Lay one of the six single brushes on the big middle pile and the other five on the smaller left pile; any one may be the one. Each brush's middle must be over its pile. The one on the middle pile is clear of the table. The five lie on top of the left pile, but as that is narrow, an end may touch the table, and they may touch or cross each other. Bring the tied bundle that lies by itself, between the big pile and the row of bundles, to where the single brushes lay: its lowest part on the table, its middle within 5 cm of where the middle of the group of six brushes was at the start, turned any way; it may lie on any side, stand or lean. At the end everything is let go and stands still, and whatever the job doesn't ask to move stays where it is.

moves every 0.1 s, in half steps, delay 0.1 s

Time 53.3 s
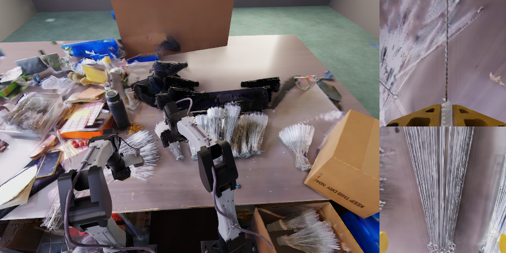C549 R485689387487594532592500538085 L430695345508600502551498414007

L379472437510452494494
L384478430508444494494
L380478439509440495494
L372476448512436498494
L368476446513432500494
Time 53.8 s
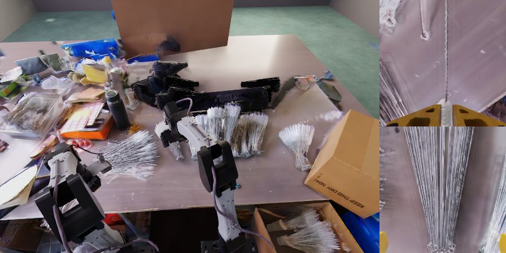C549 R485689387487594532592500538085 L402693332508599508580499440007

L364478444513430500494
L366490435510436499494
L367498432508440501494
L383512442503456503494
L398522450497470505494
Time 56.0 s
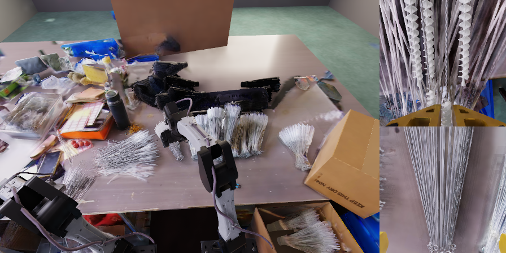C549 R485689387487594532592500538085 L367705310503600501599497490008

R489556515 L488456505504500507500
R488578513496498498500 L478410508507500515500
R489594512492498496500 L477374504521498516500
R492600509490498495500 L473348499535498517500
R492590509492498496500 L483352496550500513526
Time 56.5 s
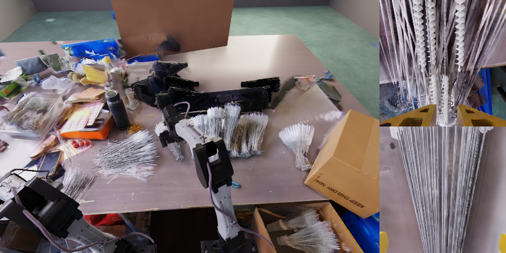C549 R482698393485592535592500539085 L367697309503600503600498491015

R494578508493498498500 L492370499555504509526
R495558504493498498500 L502390506550508507512
R497544503 L503400510546510508500
R498526504 L502414514537510510500
R498512507 L500424513529510512500
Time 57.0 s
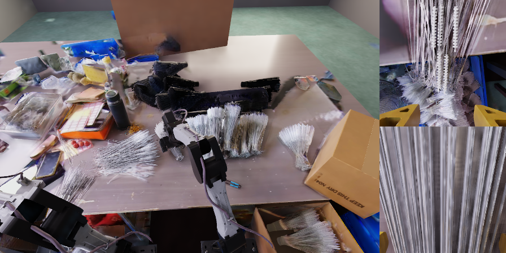C549 R481712395487594531592500538085 L366680304503596527600499494040

R496500508503498500460 L506466516518510503500
R497498505503498500460 L509500516512508495500
R503472495504498502460 L507502515509506495500
R506444485508498504460 L507502512507504496500
R508406475514498507460 L508496509507504496500
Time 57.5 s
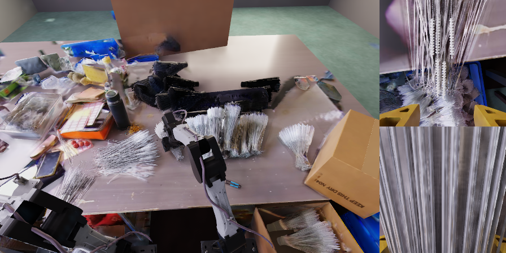C549 R481712395487594531592500539060 L367678305505594532600498492040

R509368467519498510460 L508494509509504498500
R501336455524482513490 L506492510507504499500
R494316443529464515490 L506492510507504499500
R488340427523444515490 L506492508507504499500
R482378413515428511490 L506492508507504499500
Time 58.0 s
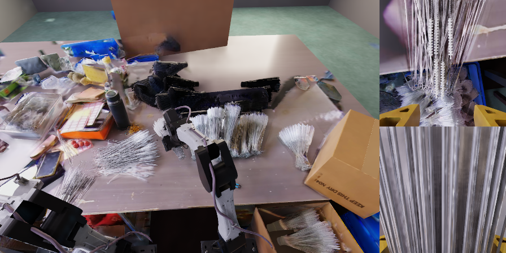C549 R483695386481591536589500546060 L367679305505594533600497492040

R477426404509418508490 L508492509507504499500
R473456400506414508490 L508492509507504499500
R470468400506412508490 L506492508507504499500
R470466400507410512490 L506492508507504499500
R470472402510410515490 L508492509507504499500
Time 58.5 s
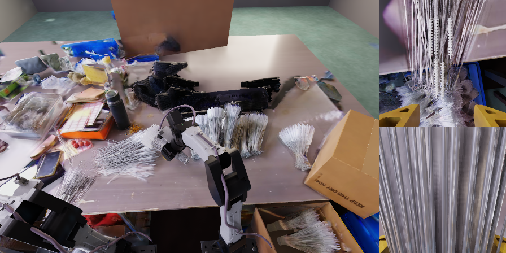C549 R481689369467592522559503580060 L367679305505594533600497491040

R469480404509410516490 L508492509507504499500
R471520407503410510490 L508492509507504499500
R474558410497408505490 L505492509507504499500
R479578429498424501490 L506492510507504499500
R482594445499440498490 L505492509506502500500
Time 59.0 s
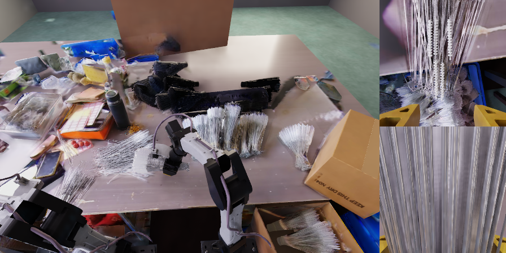C549 R478696354461592501512504599060 L367679306506594533600497491040

R488582461500462497490 L505492506
R492564472500478497490 L504492505
R497542481499488498490 L504492505
R499532483497492500490 L504492505
R499520483498494501490 L504492505
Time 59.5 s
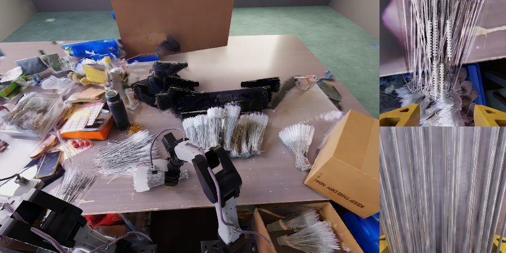C549 R476712350467594494493504600060 L368679306506594534600497491040

R502520480496496501490 L504492505
R498508488497496500490 L505492506
R492498499500496503490 L504492505
R492498499 L503492503
R493498498 L503492503
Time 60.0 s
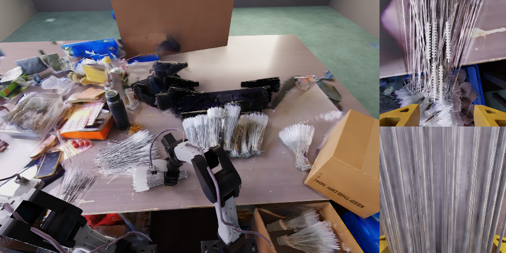C549 R476712351466594495492502600060 L368679306506594534600496491040

R493498498 L503492503
R495498497 L501492502
R495498497 L501492502
R495498497 L501492502
R495498497 L501492502
R495498497 L501492502
R495498497 L501492502
R495498497 L501492502
R495498497 L501492502
R496498498 L501492502
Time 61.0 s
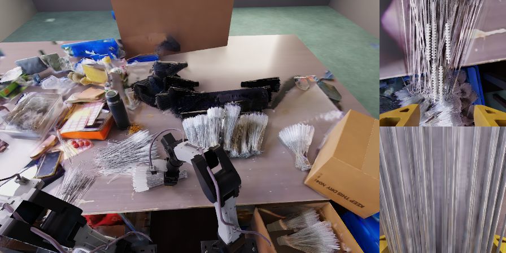C549 R475712351466594495491502600060 L368679306507593535599497490040

R496498498 L498492501
R496498498 L498494501
R496498498 L498494501
L500494500
L500494500
R499498498498502501533 L500494500
R499498498498502501534 L500494500
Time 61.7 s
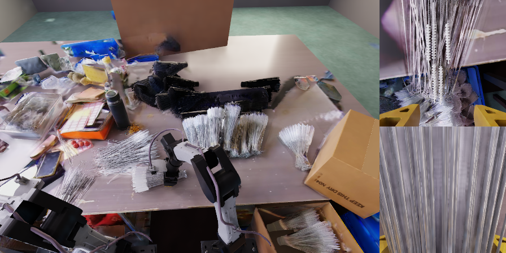C549 R475712351466594495490501599063 L368679306507593535599497490040

R499498498498502501525 L500494500
L500494500
R504500502 L499494498
R505500503 L499496498
R516470507504504499500
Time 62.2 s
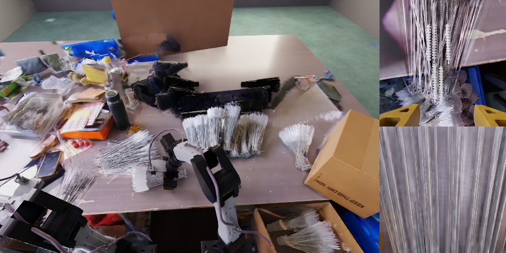C549 R474712350464593494489502599092 L368678306506593535599497490040

R527440511506506500500
R542410512507506502500
R547386518511504504500
R560372525514504504500
R571374522514502504500
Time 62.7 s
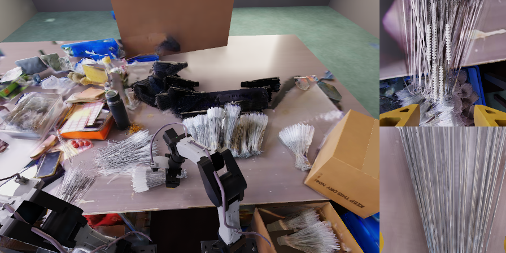C549 R479701349466594492490505599092 L368678306506593535599497490040

R571388519511502504500
R569400517511500504500
R558422514511500504500
R552436509510498502500
R539452506508498501500
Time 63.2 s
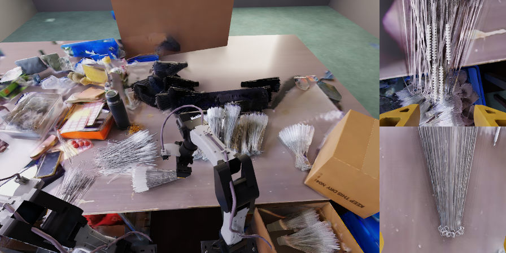C549 R490683351464593494491503600092 L368678306506593535599497490040

R532460507510500502500
R519484507506500500500
R511502507502500499500
R508504504
R510504502
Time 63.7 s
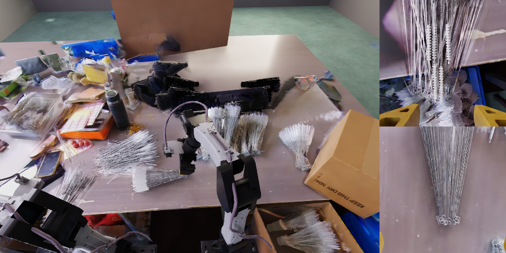C549 R493680352464593494489502599092 L368678306506593535599497490040

R511502504
R511502504
R511502504
R511502504
R511502504
R510502502
R510502502
R508502501
R507502502
R507502502
R507502502
R507502502
R507502502
R507502502
R506502500
R504502499
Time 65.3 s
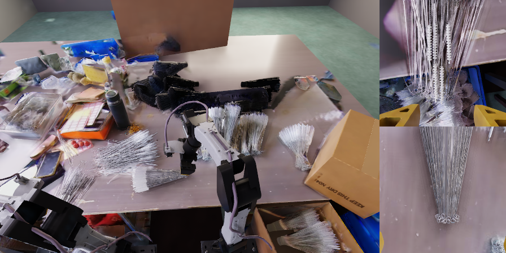C549 R493680352464593494489502599092 L368678306506593535599498490040

hold
hold
hold
hold
hold
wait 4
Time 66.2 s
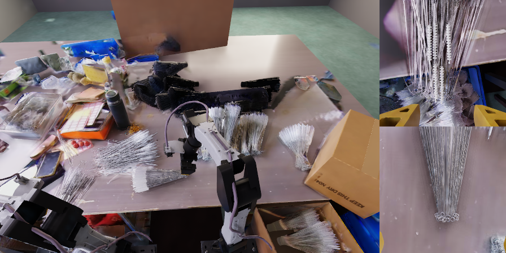C549 R494680352464593495490502599092 L368678306506593535599498490040

hold
hold
hold
hold
hold
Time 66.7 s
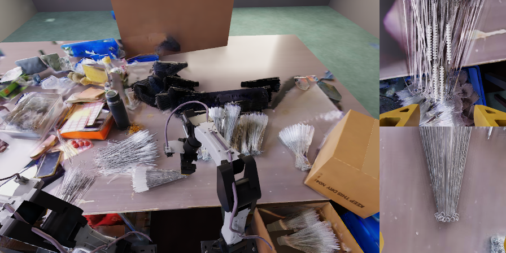C549 R494680352465593495490502599092 L368678306506593535599498490040

hold
hold
hold
hold
hold
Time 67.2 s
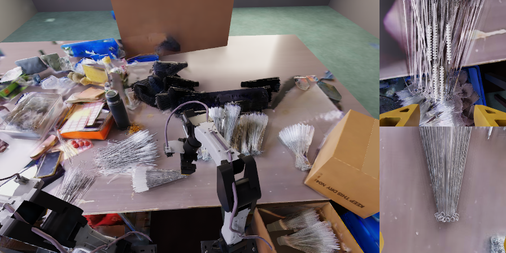C549 R494680352465593495490502599092 L368678306506593535599498490040

done
